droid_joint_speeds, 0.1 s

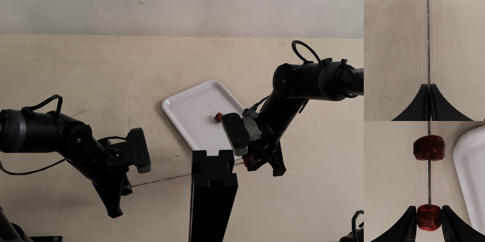R joints 19 93 -46 19 49 -92, 208 -143 72, -10 19 -98, 96 26 -5, 24. L joints -47 77 -26 -17 29 44, 137 122 67, 8 -29 -95, -96 -28 0, 1. Camera -176 -1 687, 62 1 -78, 2 -100 0

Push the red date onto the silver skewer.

[-0.01, 0.01, -0.01, 0.00, 0.00, -0.01, 0.77, 0.00, 0.00, 0.00, 0.00, 0.00, 0.00, 1.00]
